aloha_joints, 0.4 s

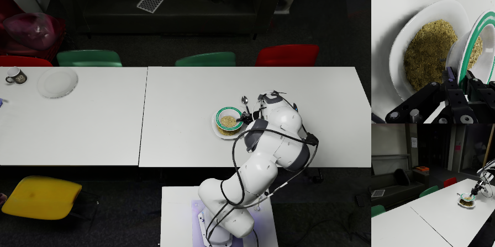R joints -49 29 17 -118 41 125 -45, 517 -166 106, 20 65 -73, 23 69 68, 14. Camera -123 156 1364, 45 0 -89, -1 -100 0
[-0.848, 0.502, 0.293, -2.063, 0.724, 2.174, -0.791, 0.16]

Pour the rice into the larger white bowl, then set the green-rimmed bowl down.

[-0.732, 0.360, 0.172, -2.093, 0.399, 2.305, -0.546, 0.00]
